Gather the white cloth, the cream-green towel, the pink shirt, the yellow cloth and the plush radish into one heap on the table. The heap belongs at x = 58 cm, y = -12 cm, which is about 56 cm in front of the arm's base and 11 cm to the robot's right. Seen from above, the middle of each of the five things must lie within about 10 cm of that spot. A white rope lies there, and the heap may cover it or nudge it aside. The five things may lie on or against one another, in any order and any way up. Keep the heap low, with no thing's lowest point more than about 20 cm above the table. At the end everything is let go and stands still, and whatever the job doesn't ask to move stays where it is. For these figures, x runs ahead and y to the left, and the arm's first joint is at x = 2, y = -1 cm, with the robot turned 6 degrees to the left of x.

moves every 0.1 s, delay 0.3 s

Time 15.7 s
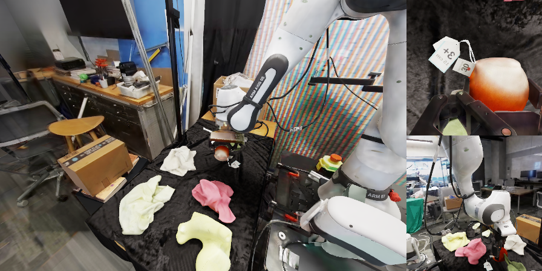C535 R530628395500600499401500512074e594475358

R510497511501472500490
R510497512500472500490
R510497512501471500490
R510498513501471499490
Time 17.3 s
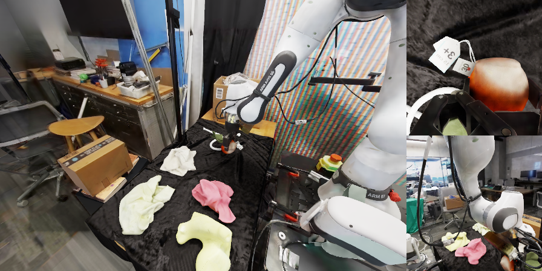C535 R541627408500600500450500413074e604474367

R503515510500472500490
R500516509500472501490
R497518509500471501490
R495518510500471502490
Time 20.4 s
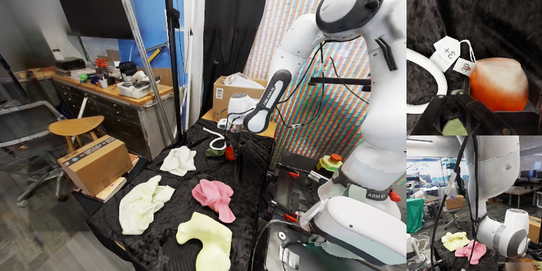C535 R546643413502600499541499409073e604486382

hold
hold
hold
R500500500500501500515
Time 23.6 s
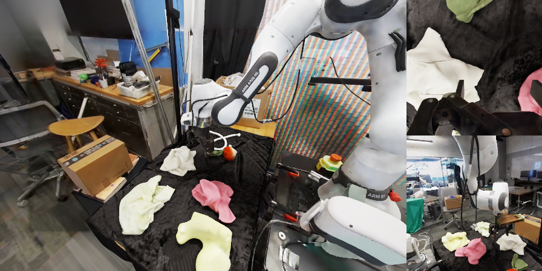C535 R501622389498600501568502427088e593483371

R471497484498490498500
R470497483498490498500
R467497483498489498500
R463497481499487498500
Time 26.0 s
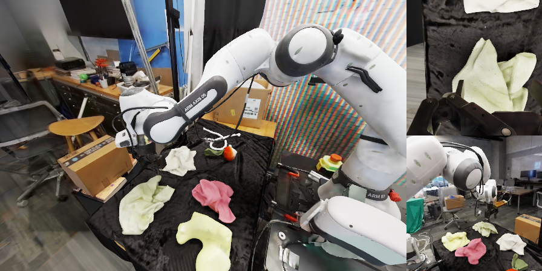C535 R449621360499600501592502461088e563513361

R498495500498496498500
R500495501498497498500
R501494502499497498500
R502494502499497498500
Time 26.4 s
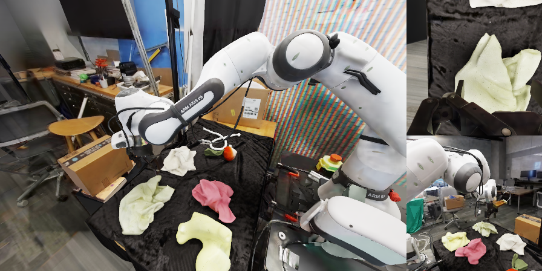C535 R447622359499600501593502463088e561515359

R502494501499497498500
R503494501498497498500
R503494501498497498500
R503494502498497498500
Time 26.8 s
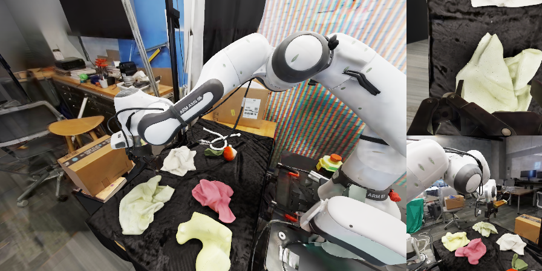C535 R446622359498600501593502463088e561516359

R503494502498497498500
R503494502498497498500
R503494502498497498500
R503494501498497498500
R502495500498498498500
R502496499
R502497498
R502498497
R501498497
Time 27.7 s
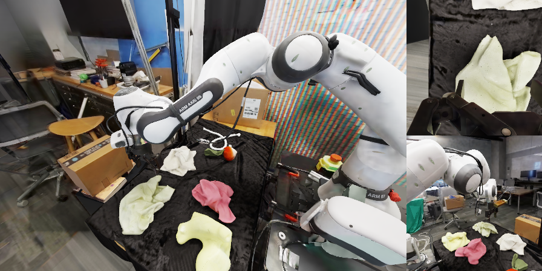C535 R447621360500600502594501465088e561516359

R501498497
R501498497
R501498496
R501498496
R501498497
R501499498
hold
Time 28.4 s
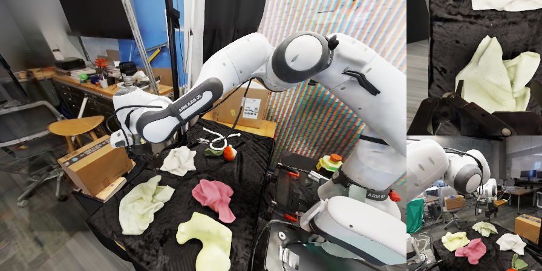C535 R447621360500600502594501465088e561516359

hold
hold
hold
hold
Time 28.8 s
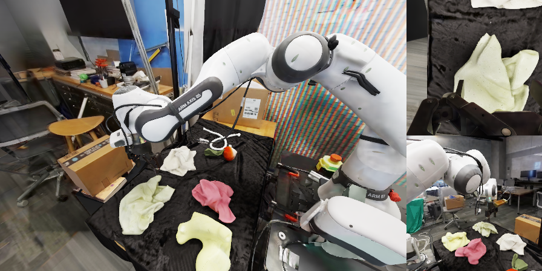C535 R447620359501600500594500466088e561516359

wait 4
R502515501
R503530501
R503538502
R500546503
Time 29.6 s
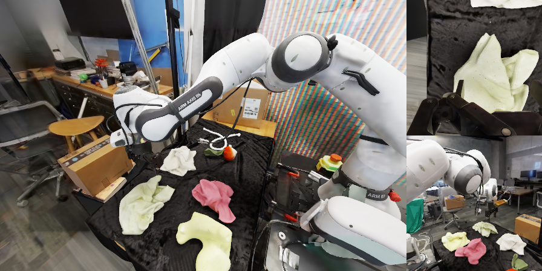C535 R447620359501600500594499466088e561516359

R497547505
R494543506503499503500
R492530506504499503500
R490524506504499503500
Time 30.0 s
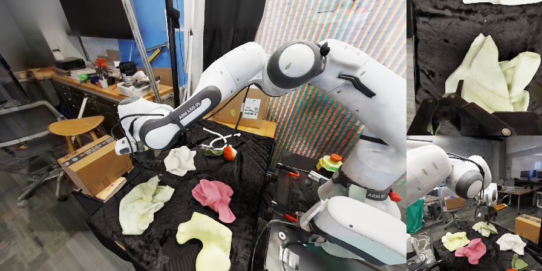C535 R450630358503600497594496465088e560521360

R489520505504499503500
R489519506505499503500
R490519506505499503500
R490517505505498503500
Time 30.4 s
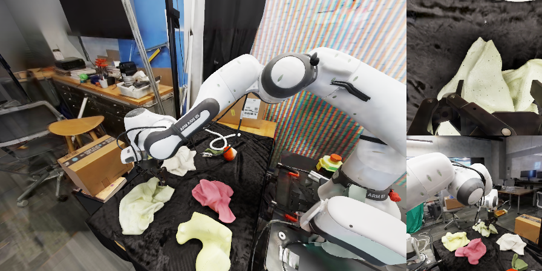C535 R451640358503600496594495465088e559526361

R490515505505498503500
R490513506505498504500
R490513506505499504500
R491513506505499503500
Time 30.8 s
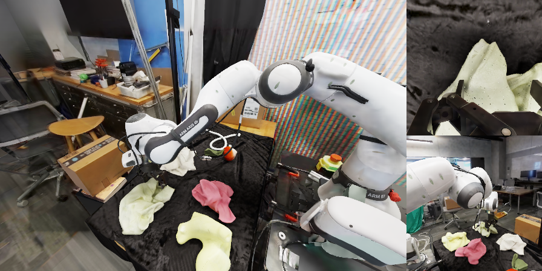C535 R450645358504600496593495465088e558530360

R492511506505499503500
R492510506505499503500
R492509506505499503500
R493508505504499503500
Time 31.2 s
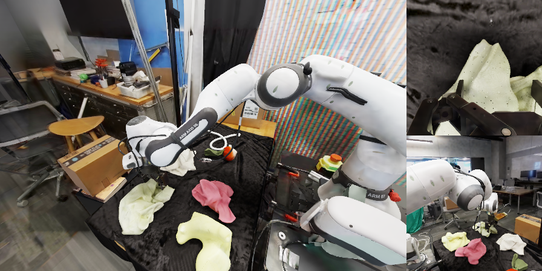C535 R450647358503600496594496465088e557532359

R493508505504499503500
R493508505504499503500
R493508505504499503500
R493508505504499503500
R493508505504499503500
R494508505504499502500
R496507504503499502500
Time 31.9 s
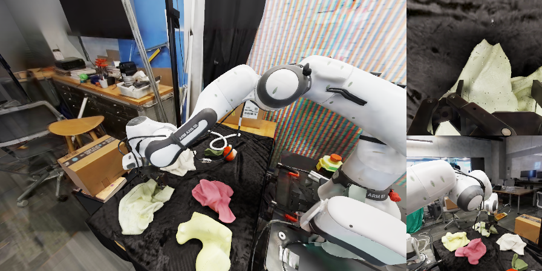C535 R450648359503600496594496465088e557532359

R497507503503499501500
R498507503
R498507503
R499507503
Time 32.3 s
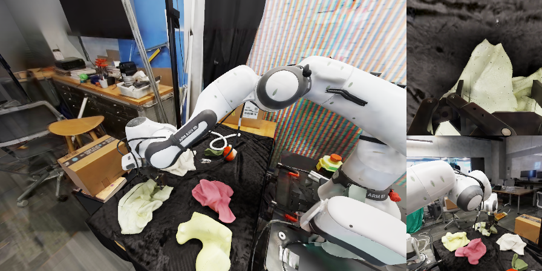C535 R448648359502600498594498466088e557533359

R499507503
R499507503
R499507503
R500507503502500501460
R500507503502500501460
R500507503502500501460
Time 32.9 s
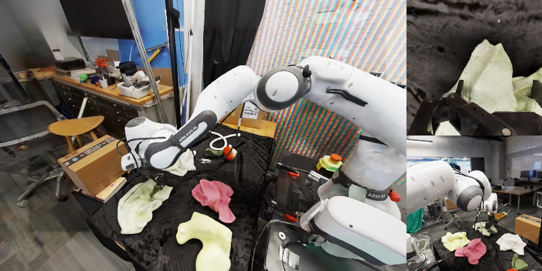C535 R448648359501600498594498466088e557533358

R502510501502500500460
R505511500501500499460
R507512499501500499460
R507511499501500499460
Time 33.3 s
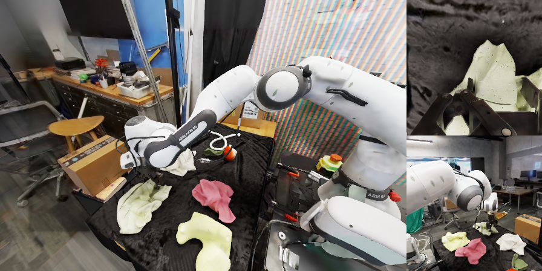C535 R446647360500600499594500466061e557533358

R508512499501500498462
R508512499501500498463
R508512499501500498463
R508512499501500498463
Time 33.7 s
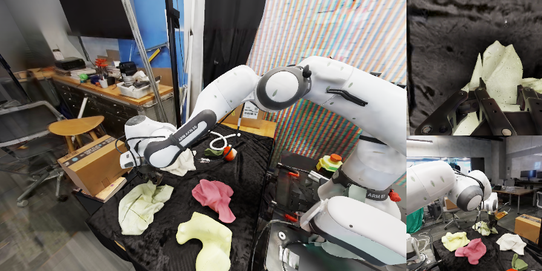C535 R446647360499600499594501466037e557533358

R508512499
R508512499
R508512499
R508512499
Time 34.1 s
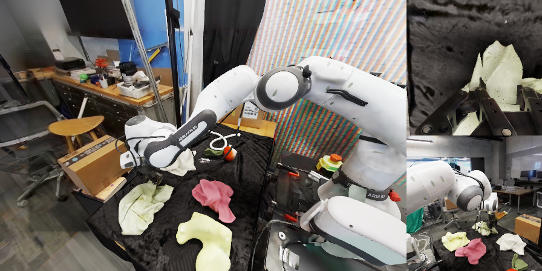C535 R446647360499600499594501466037e557533358

R508505499
R508497499
R510483500
R511468501
R516454504
R521443507
R529438511500500497490
R536437513499500496490
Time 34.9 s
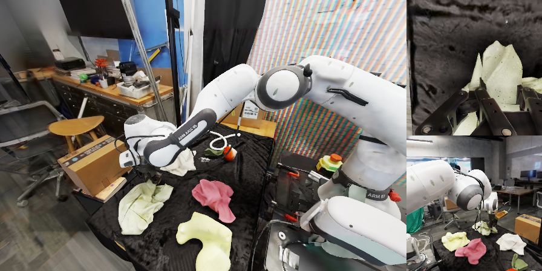C535 R445644361498600500594502466037e557531358

R535453508499500496490
R531470502499500495490
R526484496499500496490
R521491492499500496490
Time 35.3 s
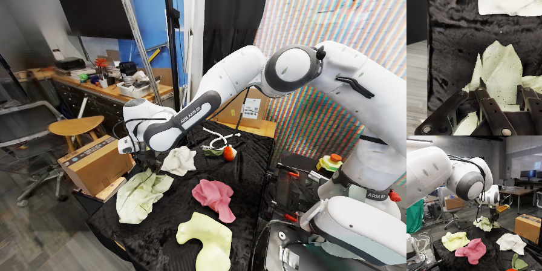C535 R447630365497600501594503466037e560521361

R517493492499500497490
R515491494499500497490
R513489495
R512488496
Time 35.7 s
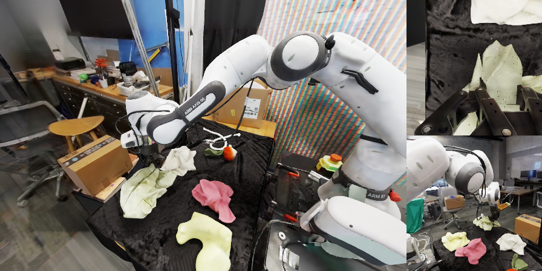C535 R450626366498600501594502466037e563515363

R512488496
R512488496
R512488496
R512488496
R512489497
R510492498
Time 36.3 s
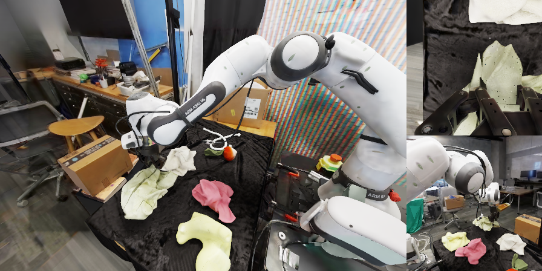C535 R451627366499600501594502467036e563515363

R507496499
R504499499
R503501499
hold
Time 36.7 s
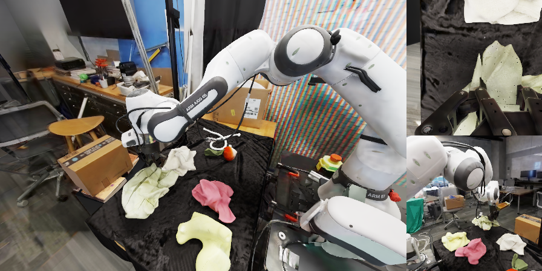C535 R453624365500600501594500467036e564513363

hold
hold
hold
hold
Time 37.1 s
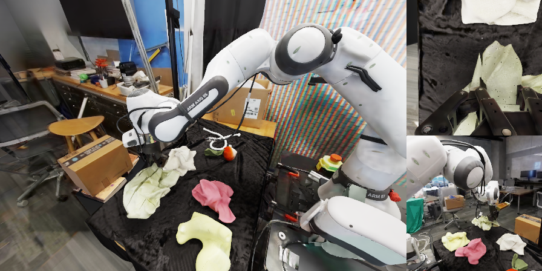C535 R454624365501600500594499467036e565511363

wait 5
R510483510500507500490
R521466520500513500490
R530461529500515500490
R537463533501515500490
R541471532501514500490
R531484519501510500490
R529491517501510501490
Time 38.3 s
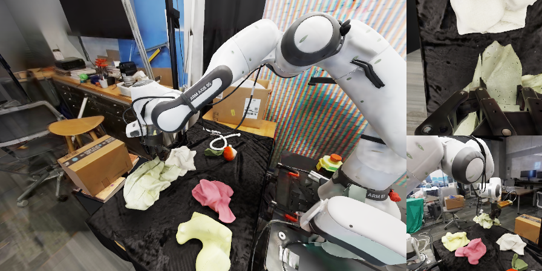C535 R458617370500600499590499457036e568506365

R527495519501511502490
R530496524501512502490
R522496520501509503490
R523497524501510503490
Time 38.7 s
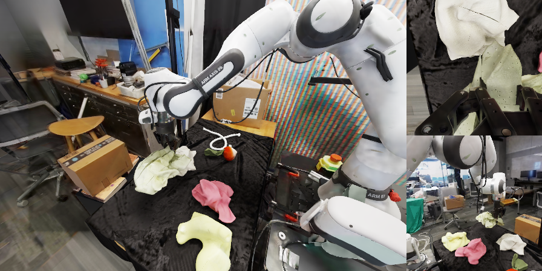C535 R468611379503600499585497447036e576496368

R524497525501511503490
R528498529502513503490
R520498523502510503490
R521497524502510503490
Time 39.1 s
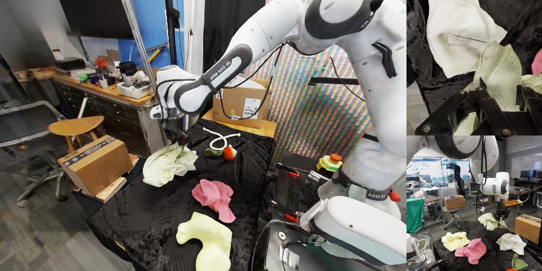C535 R477610386503600498579497438036e581492369

R522497525502511503490
R526497530502512503490
R519497524502509503490
R520497525502509503490
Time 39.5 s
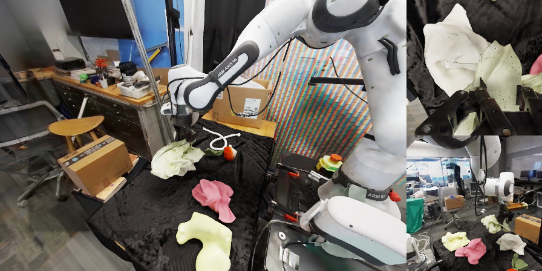C535 R486610393503600498572496430036e586488371

R522497526503511503490
R525497530503512503490
R518496523503509503490
R519496525502509504490
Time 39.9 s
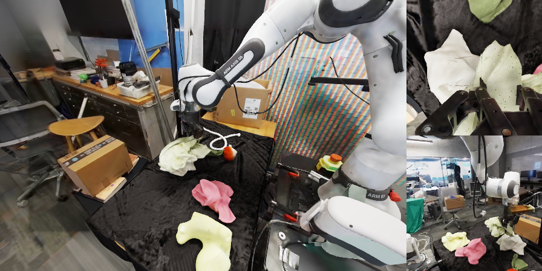C535 R493610400503600498565496424036e590485371

R520496526502511504490
R525496531502512503490
R517496524503509503490
R518496525503509503490
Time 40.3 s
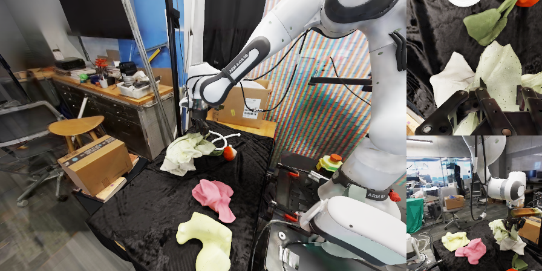C535 R502610407503600498557496418036e594482372

R519496526503510503490
R523497530503512503490
R516496525503509503490
R517497526502509503490
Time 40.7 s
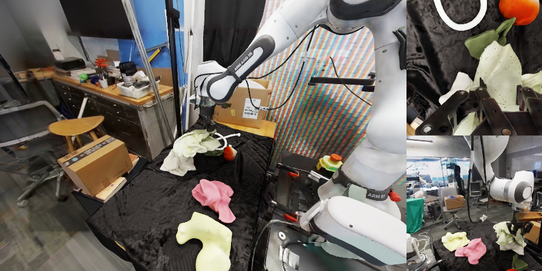C535 R511610416503600498547496412036e599480372

R519496527502510503490
R523497532503512503490
R516497526503509503490
R517497527503509503490
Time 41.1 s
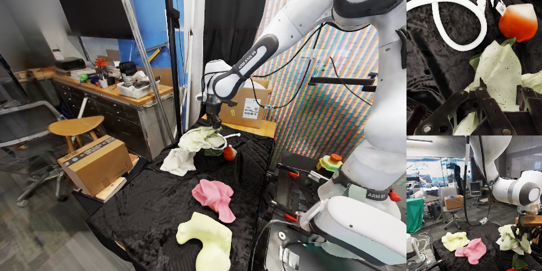C535 R520610423503600497537496407036e602479372

R518497528503510503490
R522496532503512503490
R515496526503509503490
R517498527503509503490
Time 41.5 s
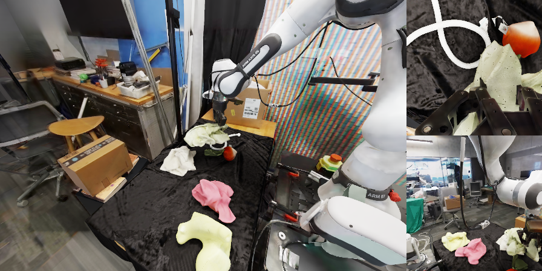C535 R528610431503600497527497404036e605478373

R518500528503510502490
R522501533503511502490
R515501526503508502490
R514508527503509503490
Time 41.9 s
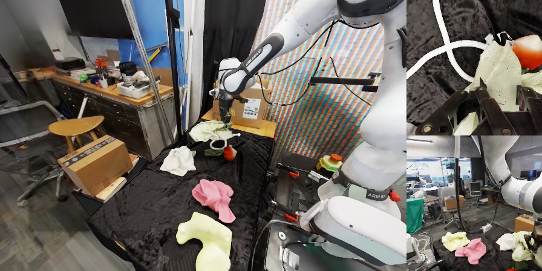C535 R537610438502600497517497401036e608477374

R513517527503509503490
R514525529503511502490
R510537526502508502490
R504546522502504502490
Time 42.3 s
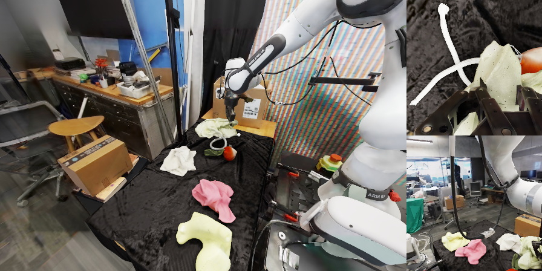C535 R545611445502600497507497400035e610478376

R498549519502501502490
R493540517503500502490
R490535517503499502490
R489530517504498501490
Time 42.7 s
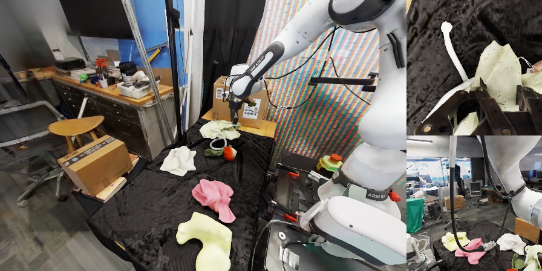C535 R552620449502600497499497400035e610481380

R488527516504498501490
R489525515504498500490
R488522515504498500490
R488519514505498500490
